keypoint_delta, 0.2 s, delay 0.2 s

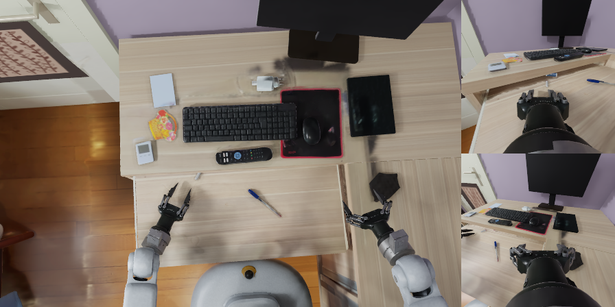R 397 1327 74, -27 61 75, 94 0 34, 102. L -168 1487 107, 36 40 84, 92 1 -39, 49. Camera 1509, 0 99 15, 100 0 0

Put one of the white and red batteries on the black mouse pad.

L514491498500509494509510494
